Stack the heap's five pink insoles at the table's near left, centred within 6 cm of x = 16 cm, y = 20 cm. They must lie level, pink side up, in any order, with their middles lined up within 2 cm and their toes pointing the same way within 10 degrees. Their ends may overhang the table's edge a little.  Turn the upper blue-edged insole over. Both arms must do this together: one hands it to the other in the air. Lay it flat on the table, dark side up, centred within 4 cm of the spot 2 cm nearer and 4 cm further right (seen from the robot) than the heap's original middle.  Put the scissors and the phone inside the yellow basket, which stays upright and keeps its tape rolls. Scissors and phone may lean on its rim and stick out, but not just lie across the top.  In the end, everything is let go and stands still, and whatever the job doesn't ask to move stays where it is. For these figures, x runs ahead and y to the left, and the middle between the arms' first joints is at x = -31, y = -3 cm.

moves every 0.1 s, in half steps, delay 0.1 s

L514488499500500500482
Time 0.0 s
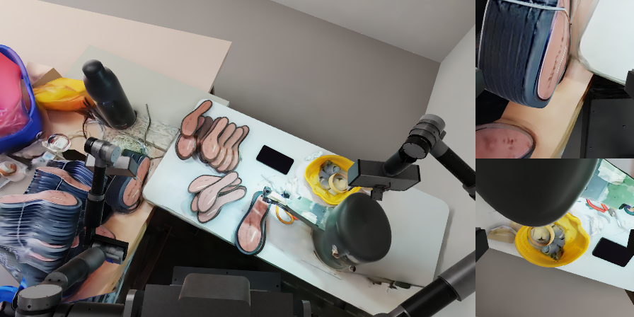C567 R599735326500600501400500510082e671687281 L399805360503600503600498492082e388788293

R496502498 L530480494498500500482
R496502498 L562470496500504500494
L588464499500506500500
L608478504502518500500
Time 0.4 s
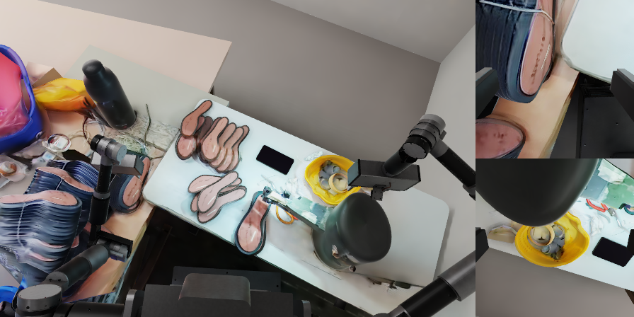C567 R599735326500600501400500510082e671687281 L411798359503600502600497490065e394786296

L621494509504530500500
L627506509502534500500
L625510511502532500500
L623510509502532500500
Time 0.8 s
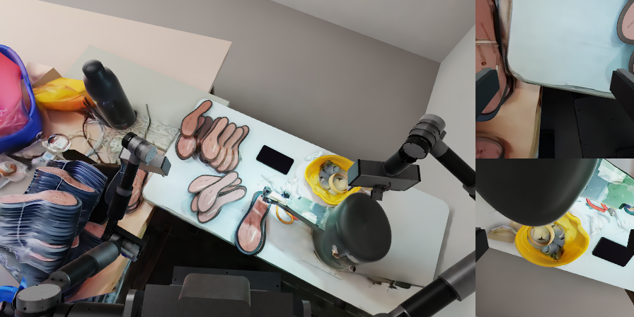C567 R599735326500600501400500510082e671687281 L436798362504600504595498469064e405783301

L623508509504532500500
L623508509504532500500e530474526
L625508509502532500500e526466535
L621508511504530502500
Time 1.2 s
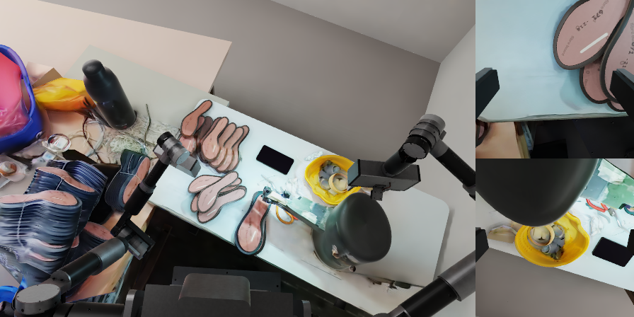C567 R599735326500600501400500510082e671687281 L463800365506600505585498447064e414777306

L621508511504530502500
L611510507502530502500e534454534
L603506508502526500500e524452539
L570504506502518502500
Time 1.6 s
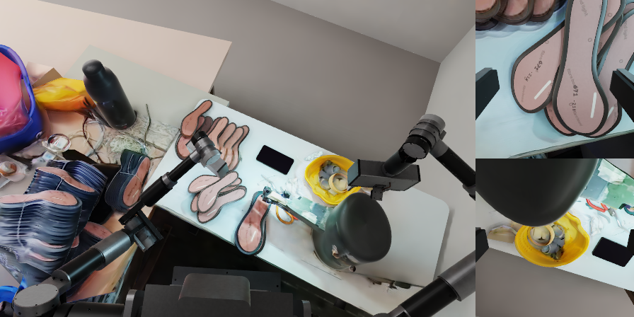C567 R599735326500600501400500510082e671687281 L487802368507600506571499430064e421769312

L546502503502512502500
L526502498502506500500e501484512
L506500496e491492511
hold
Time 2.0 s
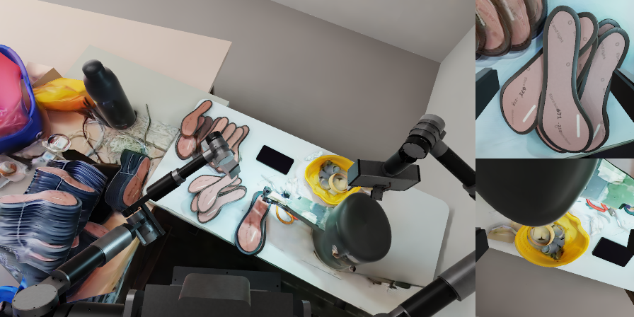C567 R599735326500600501400500510082e671687281 L494801368509599507567499426064e423764316

L502502498
L502502496
L502502496
L502502498
hold
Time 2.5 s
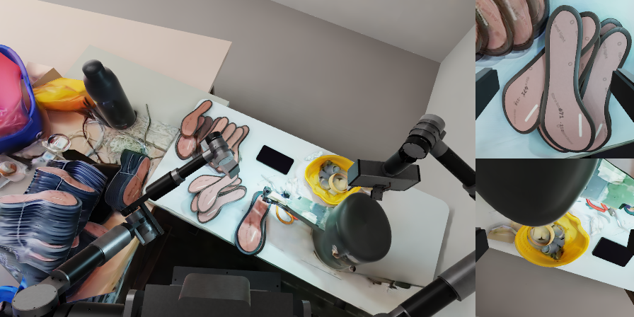C567 R599735326500600501400500510082e671687281 L494801369508599508568500426064e423764316

hold
L496518494492500504500
L491536486486500507500
L485562479479500511500e497484514
L480584471471500516500e501474518
L478576475473500516500
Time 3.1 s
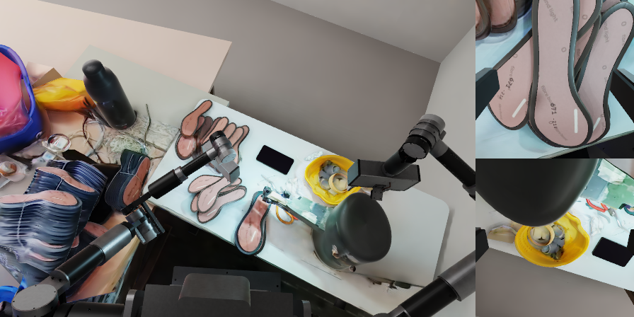C567 R599735326500600501400500510082e671687281 L491815363499600491568494427064e424762317

L485564479475500514500
L491546486485500509500
L494530492494500504500e494492508
L498526494e484498507
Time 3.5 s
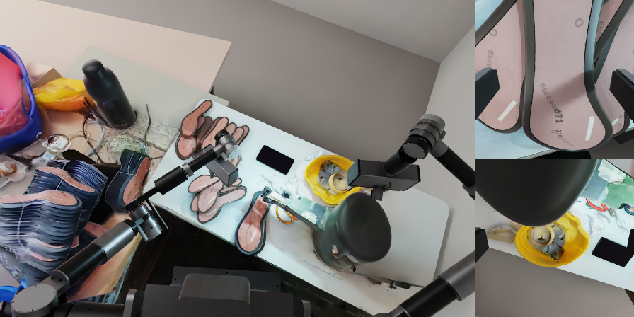C567 R599735326500600501400500510082e671687281 L489825360494597478568488428064e426759318

L498524494
L496524494
L496524494
L498512496
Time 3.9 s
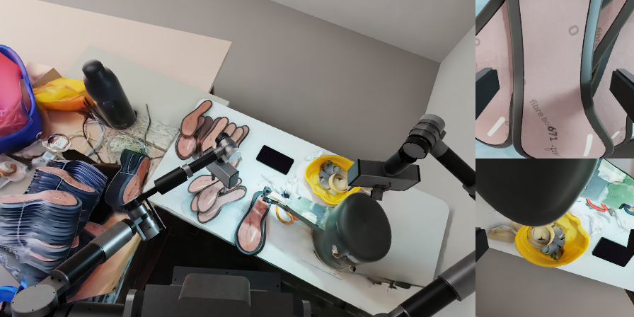C567 R599735326500600501400500510082e671687281 L488829360493598479569489428064e426759319

L500504498
hold
hold
L500500500500500500478
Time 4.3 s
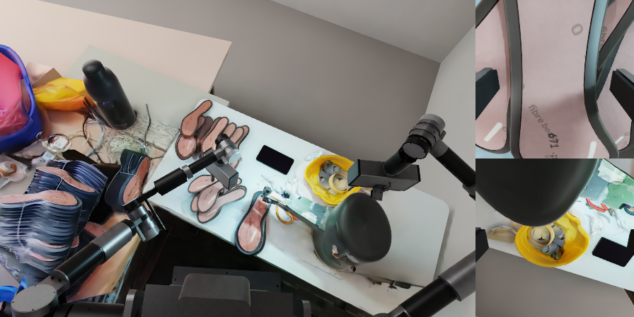C567 R599735326500600501400500510082e671687281 L488830359493597479569489428064e425760318

L500500500500500500478
L500500500500500500492
L500500500500500500492
L500500500500500500492
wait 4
L500482500
L500462500
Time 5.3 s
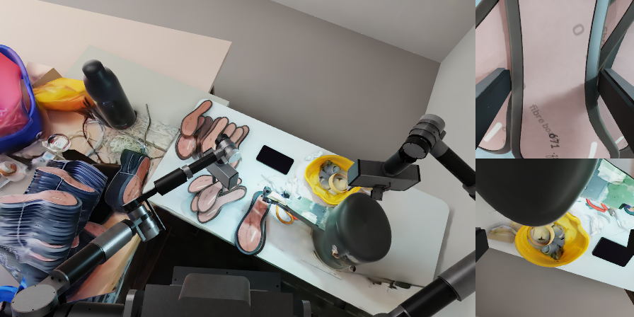C567 R599735326500600501400500510082e671687281 L488829359493597479568489428050e425759319

L488446505
L474436508502498500490
L439464516506496502490
L409496521508494502490
